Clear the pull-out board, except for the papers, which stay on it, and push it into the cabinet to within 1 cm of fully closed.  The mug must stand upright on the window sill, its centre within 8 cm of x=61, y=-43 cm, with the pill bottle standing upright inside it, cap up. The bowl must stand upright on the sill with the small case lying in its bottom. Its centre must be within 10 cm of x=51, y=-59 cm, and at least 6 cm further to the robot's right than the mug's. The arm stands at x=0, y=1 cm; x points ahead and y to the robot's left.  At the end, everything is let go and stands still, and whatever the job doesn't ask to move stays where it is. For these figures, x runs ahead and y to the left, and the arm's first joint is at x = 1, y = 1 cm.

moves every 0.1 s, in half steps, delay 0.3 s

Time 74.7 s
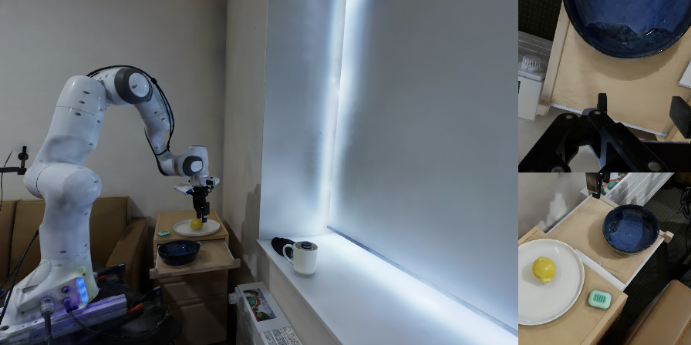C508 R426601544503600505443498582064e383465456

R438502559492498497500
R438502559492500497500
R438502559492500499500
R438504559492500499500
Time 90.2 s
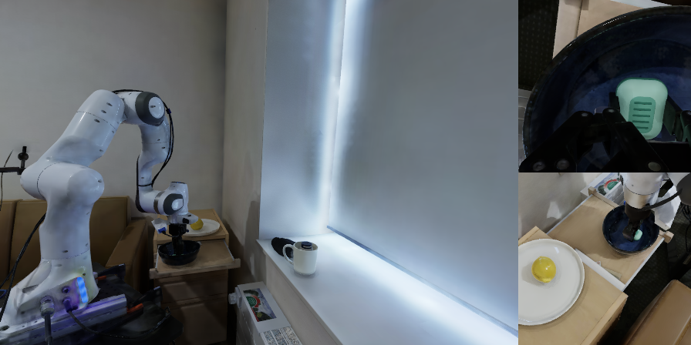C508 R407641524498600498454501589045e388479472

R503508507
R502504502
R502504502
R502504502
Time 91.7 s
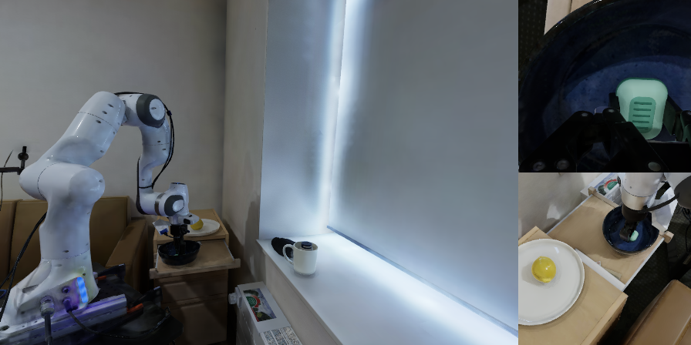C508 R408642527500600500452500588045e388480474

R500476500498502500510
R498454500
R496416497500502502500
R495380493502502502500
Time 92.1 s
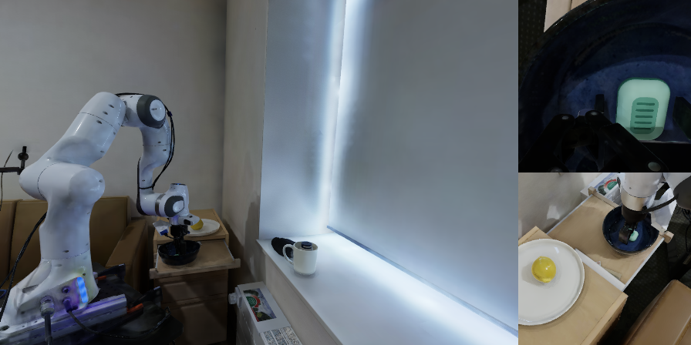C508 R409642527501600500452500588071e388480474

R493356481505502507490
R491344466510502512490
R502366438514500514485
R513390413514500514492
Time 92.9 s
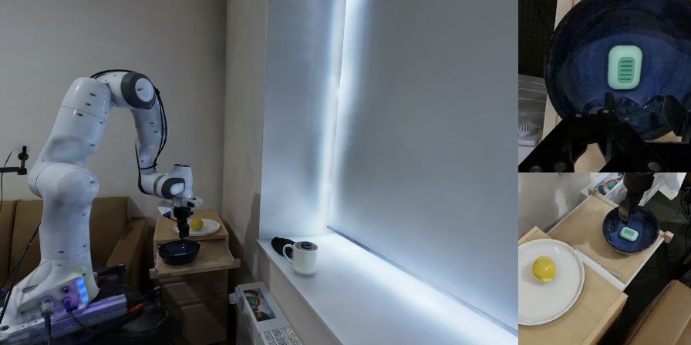C508 R413618525496599512454487588050e386465455

R513486431510498504494
R509492445510498504494
R506494450510498504495
R504492462508498503500
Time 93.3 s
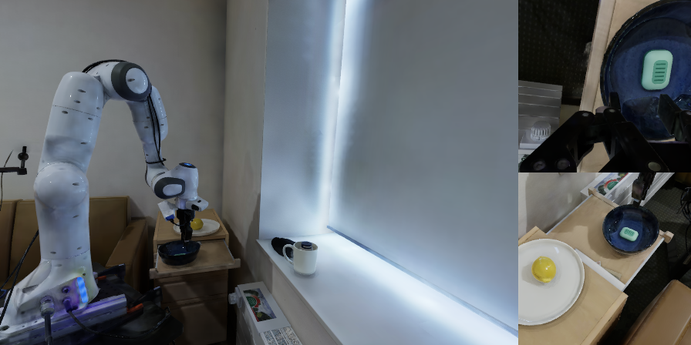C508 R419616512491598517455480587043e388462446

R500500474
R495504483
R490510488
R489514490
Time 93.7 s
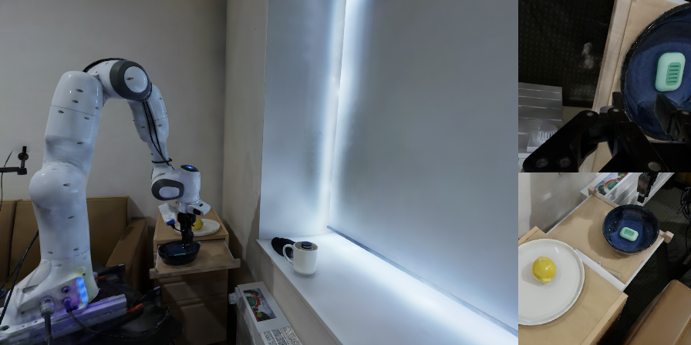C508 R421617507489597521455476586038e389462444

R491516491
R493516491
R495516493
R497508495
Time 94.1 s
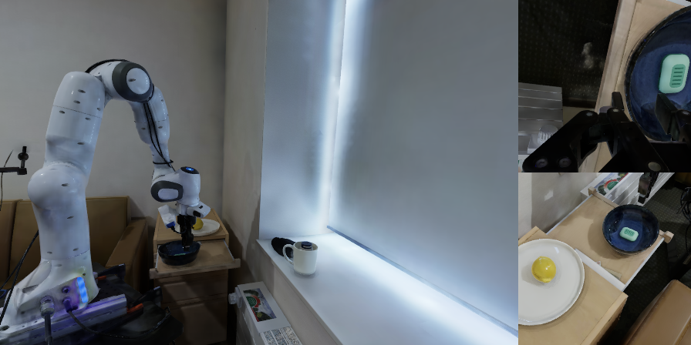C508 R420620507489597521454476586038e391463445

R496502497
R498496500
R498492500
R498492500
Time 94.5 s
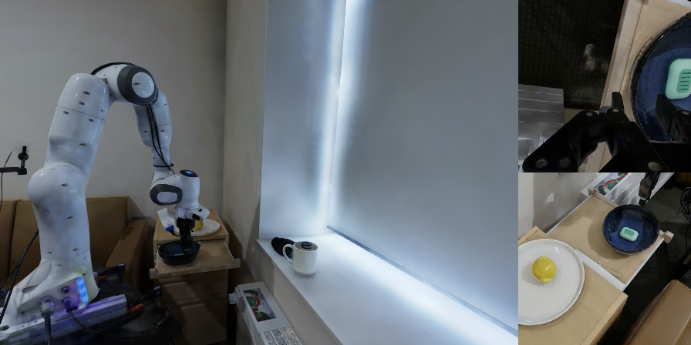C508 R420622506489597520454477586038e393464446

R498492500
R498492500
R498492500
R498492500
R498492500
R498494498
R498494498
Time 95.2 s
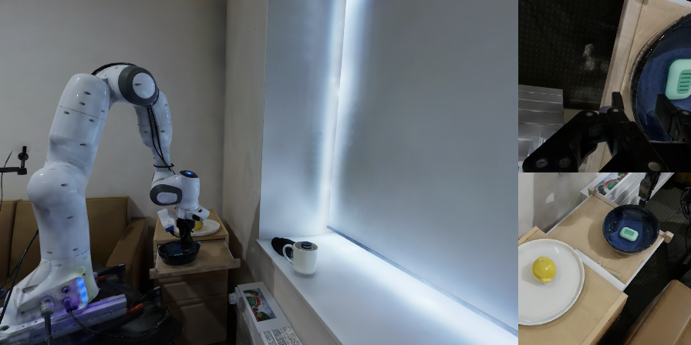C508 R420622506489597521455476586038e394464446

R498494498
R498496498
R498496498
R498496498
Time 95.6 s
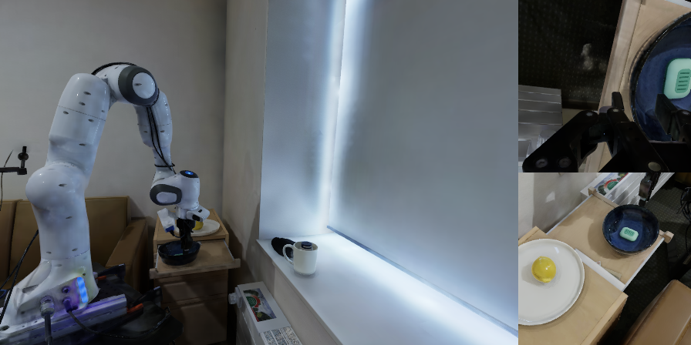C508 R420622506488597522455475586038e394464445

R498496498
R498496498
R498496498
R500496498
R498514500
R495528503
R493530503
R491540507
R493544509
R494542511
R496540514
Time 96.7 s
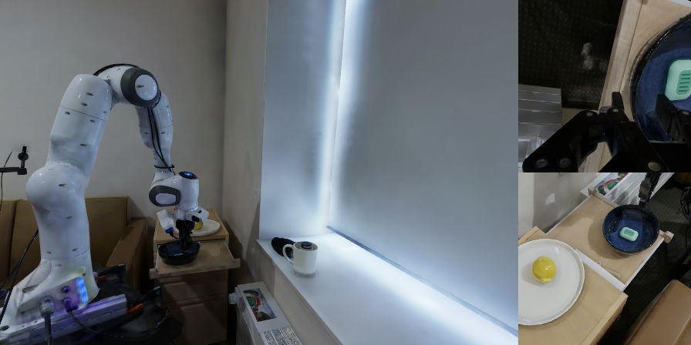C508 R419624506489597522454476586038e396466446

R498532512
R498528512
R498528512
R498528512
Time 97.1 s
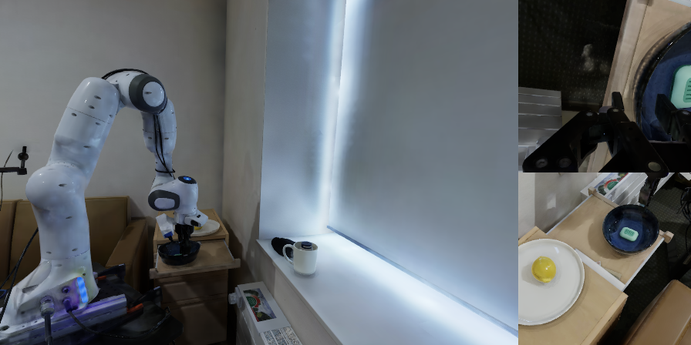C508 R418629507489597521454476586038e400468448

R496530512
R496524512
R496520510
R499514508
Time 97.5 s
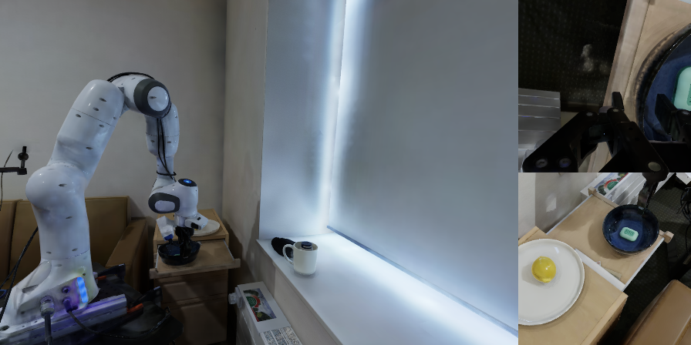C508 R418631507489597522455476586038e403471450

R499510508
R499510506
R497510506
R497510506
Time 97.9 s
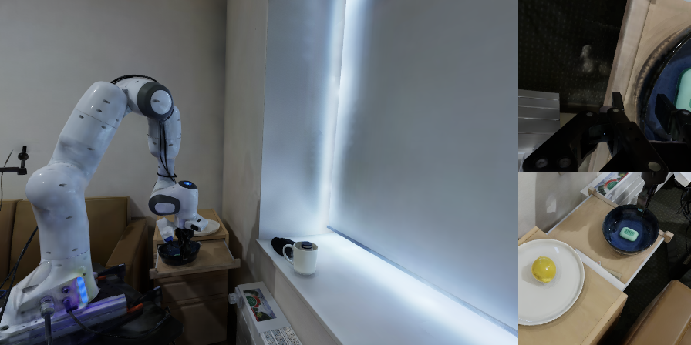C508 R418632508489597522455475586038e404472451

R497510506
R497510506
R497510506
R497510506
R497508504
R499506504
R500504502
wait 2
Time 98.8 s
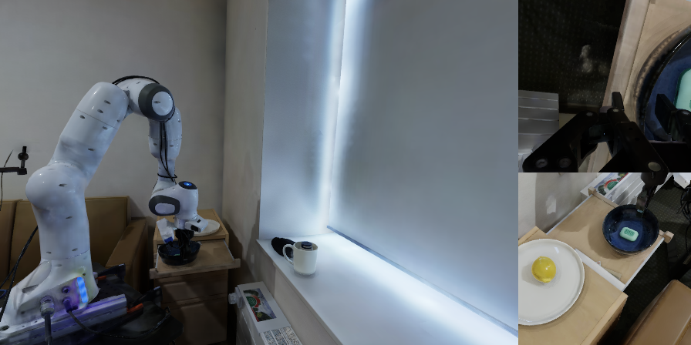C508 R418633508488597522455475586038e405473451

hold
R500500500498498498462
R500500500498500498462
R502500498498500498465
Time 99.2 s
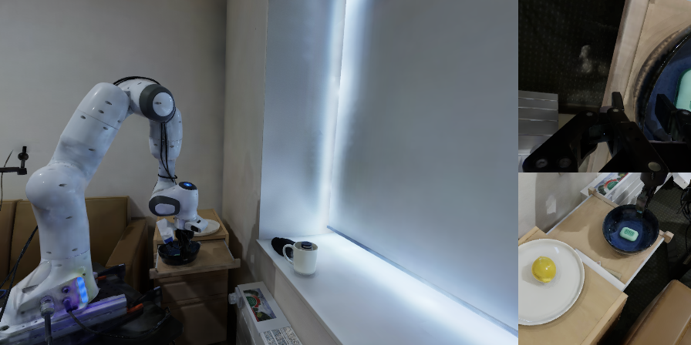C508 R418634508488597522455475586038e405473451

R503500496498500500474
R505500495498502500483
R503500496498502500493
R503500496500500500493
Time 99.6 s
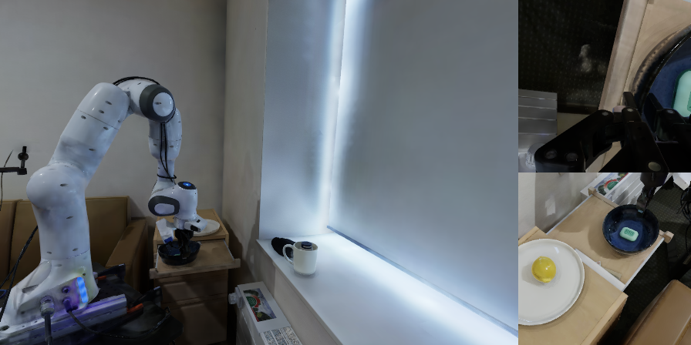C508 R417634509489597522454476585008e405473452

R503500496500502500493
R503500496
R503500496
R503500496
R503500496
R503480496
R503462496
R503420496
R503378496
R501378496
R497394491
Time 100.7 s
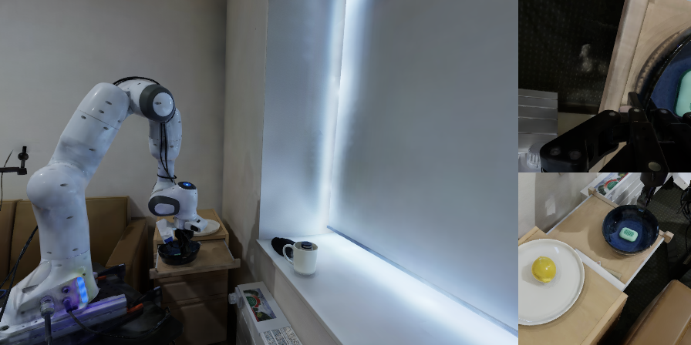C508 R418633509489597522454476585007e403471451

R492424489
R486452486
R485470490
R489476494
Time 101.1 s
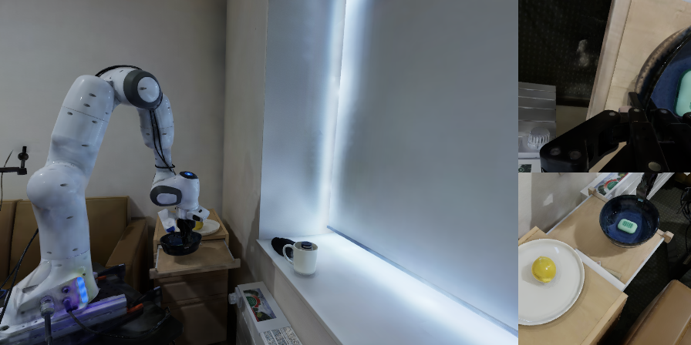C508 R419621510490597523454475585007e395465447

R490476496
R492474501
R494474501
R494474501
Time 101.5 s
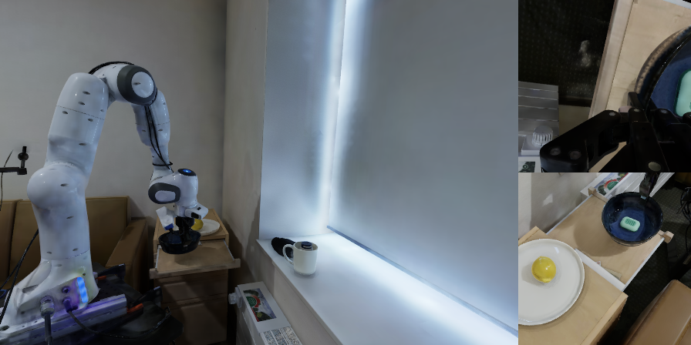C508 R418621508490597522454475585007e392463446

R494474501
R494474501
R496474501
R498478500
R500484498
R501492496
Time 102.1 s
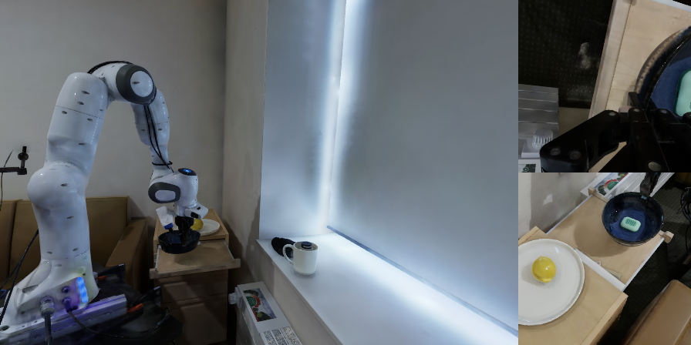C508 R418619509489597522455475586007e391463445

R501500496
R501504496
R500504498
R500504498
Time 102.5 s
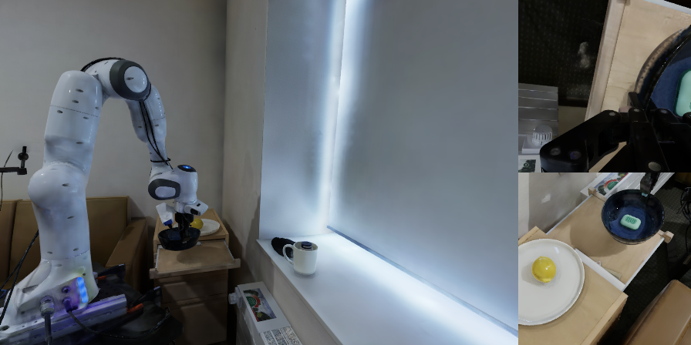C508 R418617509489597522455475586007e388461444

R502504498
R502504498
R502504498
R502504500
R502504500
R502504500
R514502486498502500493
R527500472498506500493
R544496450500512500493
R556492436500516500493
R564490427502518500493
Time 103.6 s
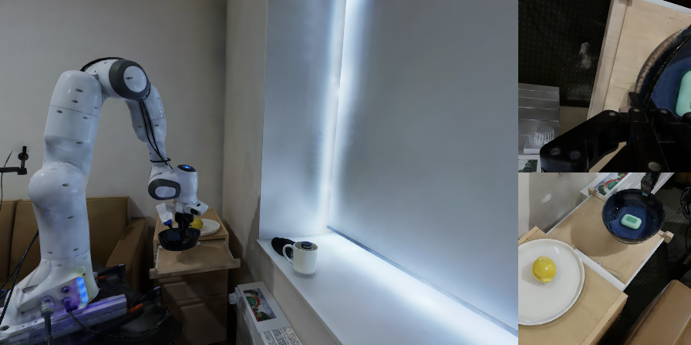C508 R419617507489597522456476586007e388461443

R569488422502518500493
R569488422502518500493
R566488423502518500493
R564488425504518501493
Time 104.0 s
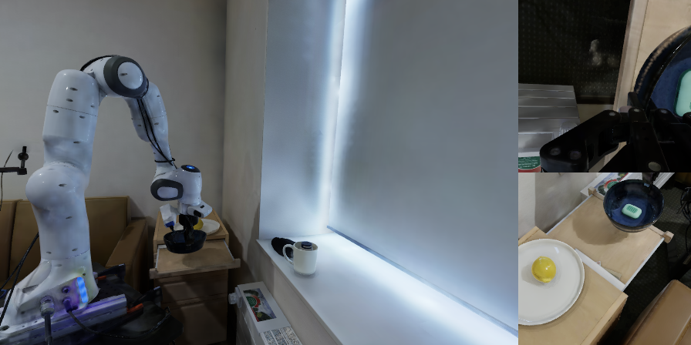C508 R427616498492597521465477591007e388460440

R564488425504518501493
R564488425504516501493
R565488423502516500493
R566490423502516500493
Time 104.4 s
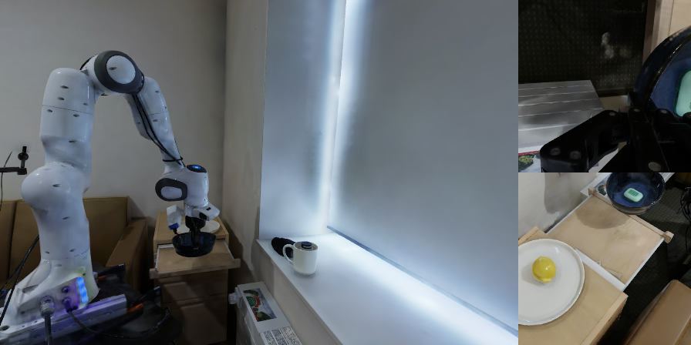C508 R437614487494597522475477594007e388459436

R566490425502516498493
R570490426502516498493
R572490426502514498493
R574490426502514500493
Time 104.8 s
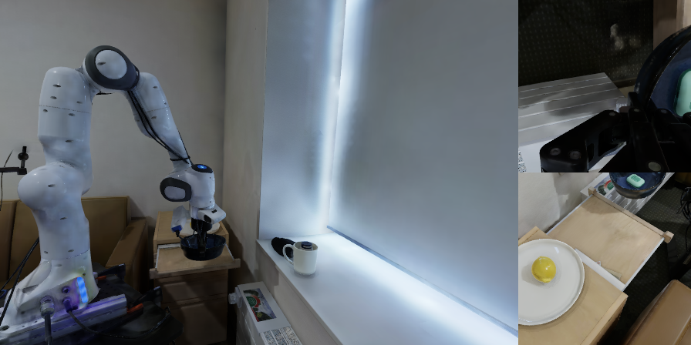C508 R446613475496597523486477596007e388458432

R574492426502514500493
R576492425502516500493
R574494424502518500493
R574496424502518500493
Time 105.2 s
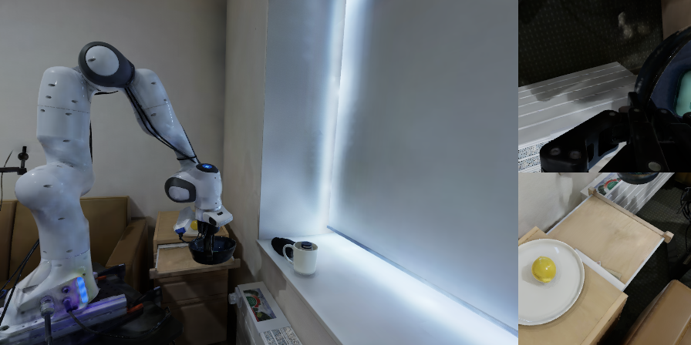C508 R455611465499597523495477597007e389458429

R576498425502520500493
R576500427502520502493
R576504425502520502493
R578506425502520502493
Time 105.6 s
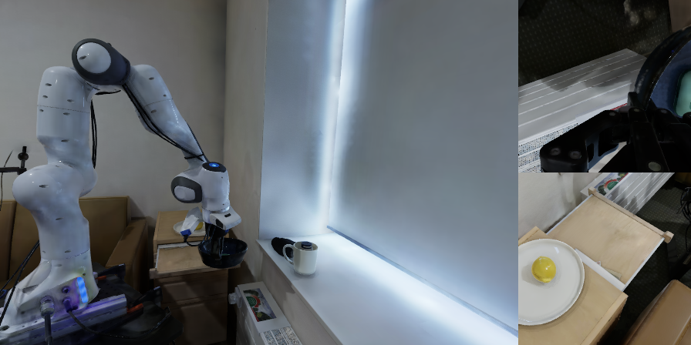C508 R465608453502597523504476597007e390458426

R579510423502520502493
R579510421500520502493
R581512421500520502493
R581512421500520502493
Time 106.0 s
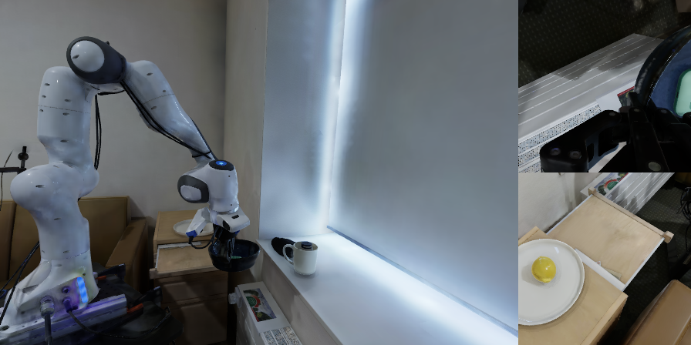C508 R474605443505597524514476596007e392458423

R581512421501520504493
R581514419501520504493
R582514417500520502493
R585516420500522502493
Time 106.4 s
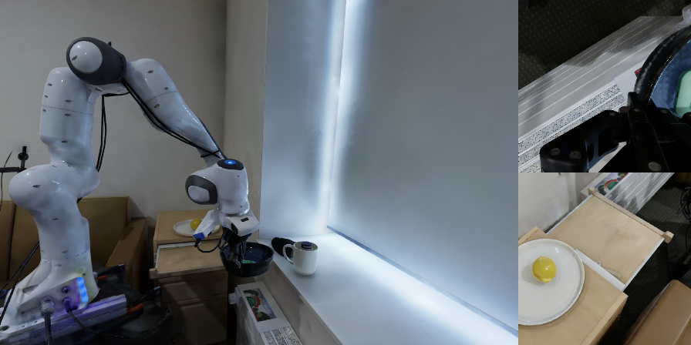C508 R484604432508597523524476594007e396460421

R587516422500522502493
R588518427500522502493
R596520432500520502493
R601522439501520504493
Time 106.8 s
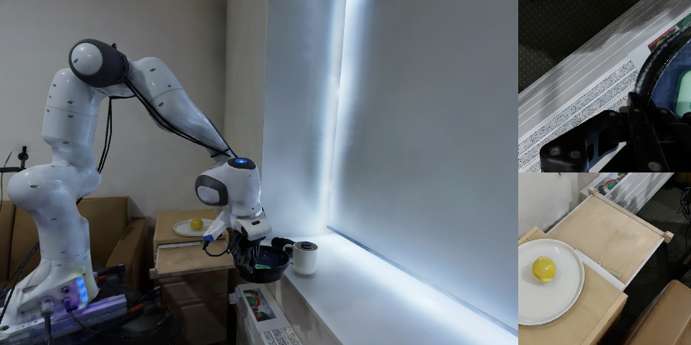C508 R494602422510597522535476591007e401462419

R604524443501520504493
R611528452500516502493
R613532461500514502493
R614536467500510502493
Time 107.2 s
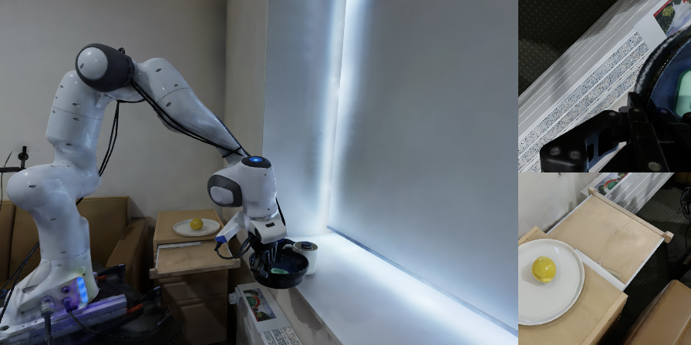C508 R506600414512597521544475586007e407466418

R617538478500510502493
R618540484500508502493
R619542488500508502493
R618544494500508502493
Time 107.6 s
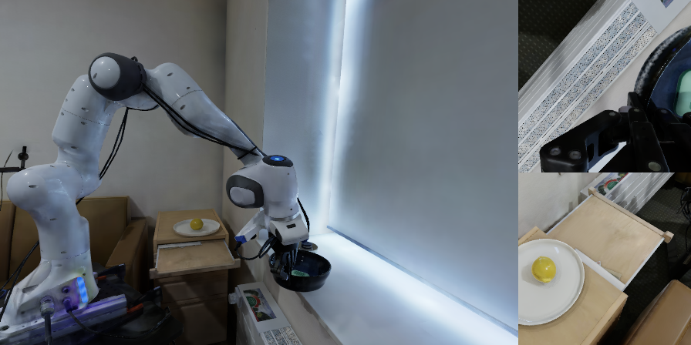C508 R520599411514597521550475583007e414471417

R612546495500508502493
R590548494500506502493
R574558493
R562566491
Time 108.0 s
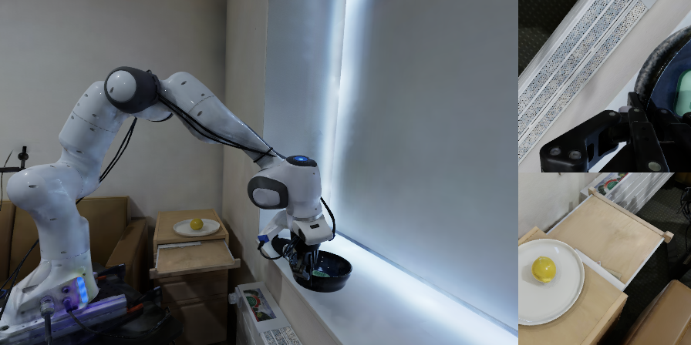C508 R534599411515597520553475581007e422479417

R554570492499502504493
R540564490
R530564488
R522562489
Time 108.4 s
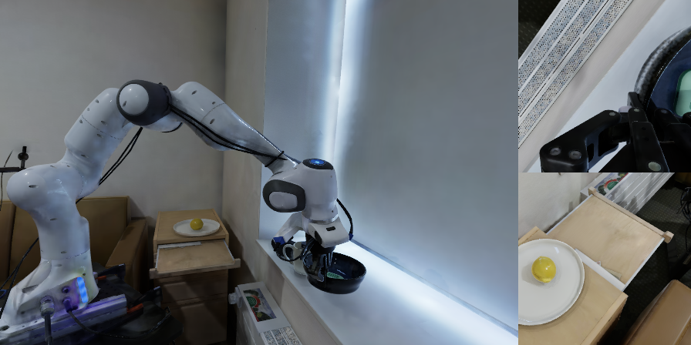C508 R542602412514597520555475580007e428485417

R516562488
R514562490
R514556490
R514556490
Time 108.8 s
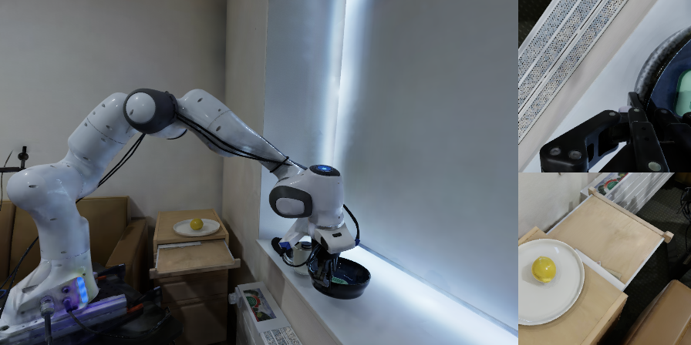C508 R545605412514597520555476580007e430489417

R512558490
R512556490
R512552490
R514548490
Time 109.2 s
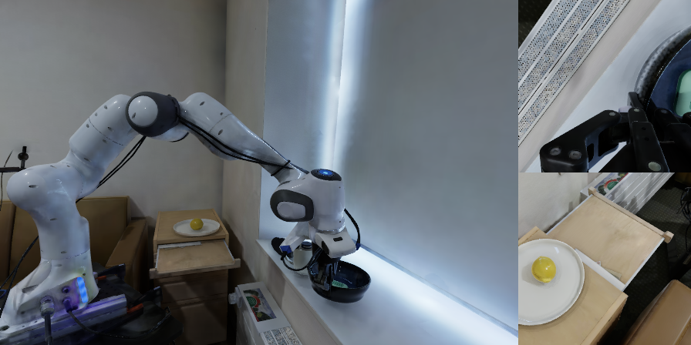C508 R545608412513597520555476580007e431491417

R514544490
R514542490
R512542490
R512542490
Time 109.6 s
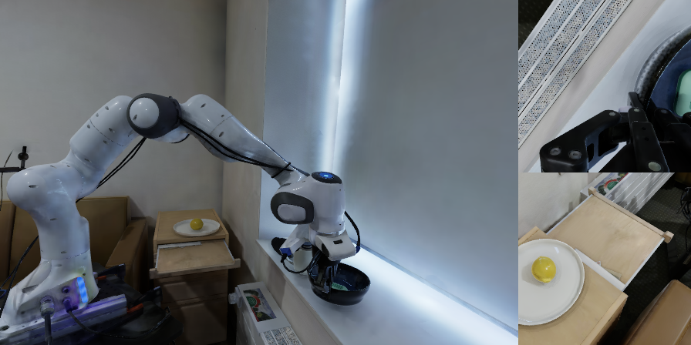C508 R545609412512597520555477580007e432492417

R512544490
R512544490
R512544490
R512544490
R512542490
R512540490
R512530490
R511520492
R509512491
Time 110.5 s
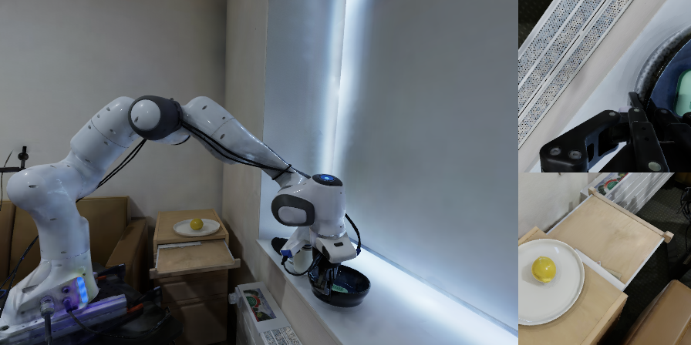C508 R545612412512597519556477580007e433493417

R507510493
R505510495
R505510497
R504510499
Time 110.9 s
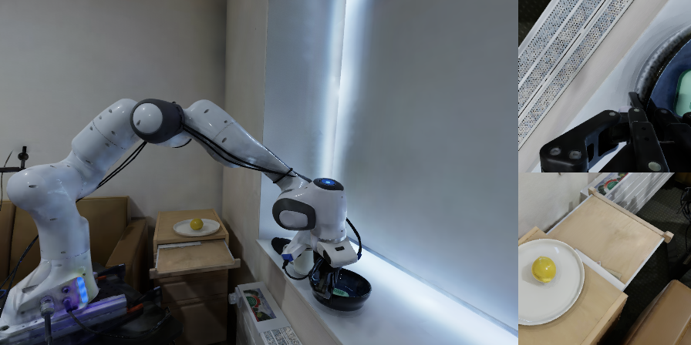C508 R546613411512597519556477580007e434495417

R504510499
R504510499
R504510499
R504508499
R502508500
R500508500
R500506502
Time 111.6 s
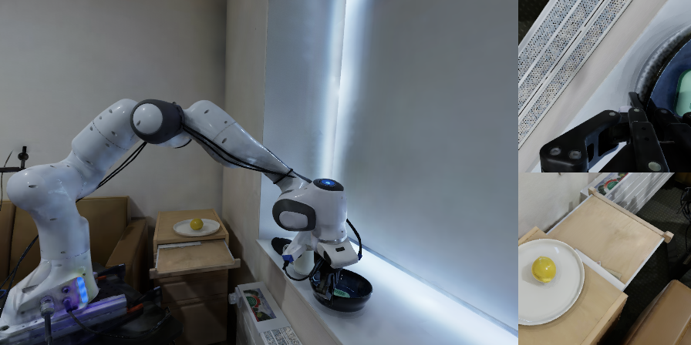C508 R546613411513597519556477580007e434495417

R500506502
R500506502
R500506502
R500506502
R498506502
R498506502
R497506504
R497506504
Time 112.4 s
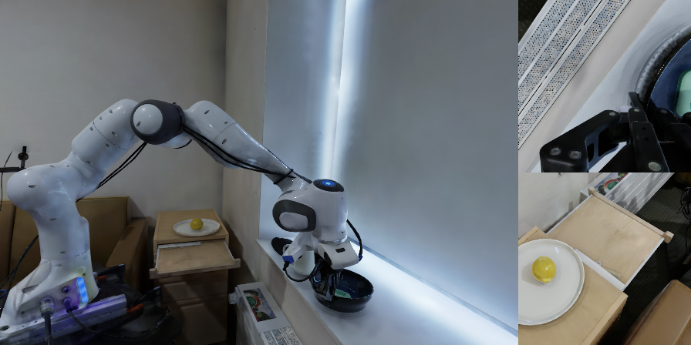C508 R546613410513597519556477579007e434495417

R497506504
R497504504500500500529
R497502504500500500529
R496502501500500500528
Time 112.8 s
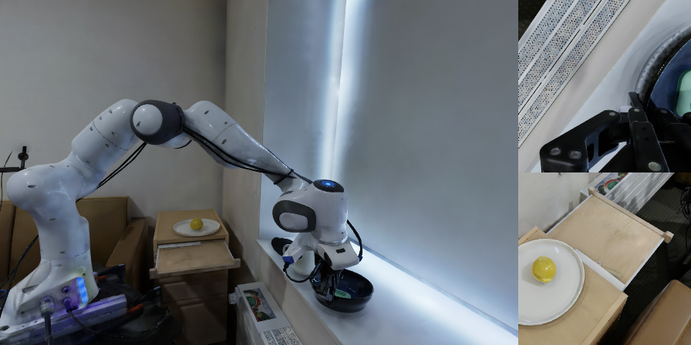C508 R547613410514597520556476579007e434495417

R492502499500498502519
R487486494500498502510
R483468489
R476436484
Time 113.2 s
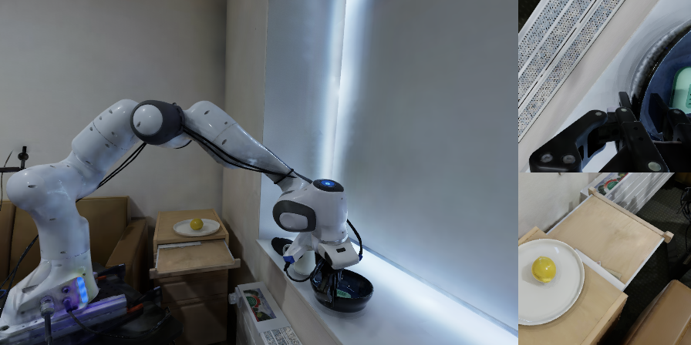C508 R548613411515597520556475579035e434495417

R469408481
R447406488499500508500
R428416497498500510500
R402448517498504514500
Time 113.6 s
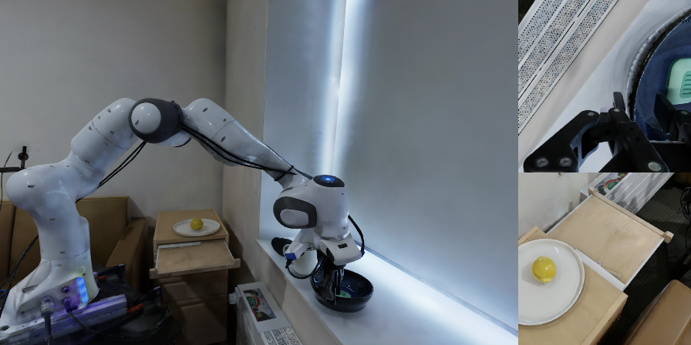C508 R550607410518596520555473579037e432492416

R383478535499508518500
R373496547499510520500
R372508555497514520500
R376510556497516518500
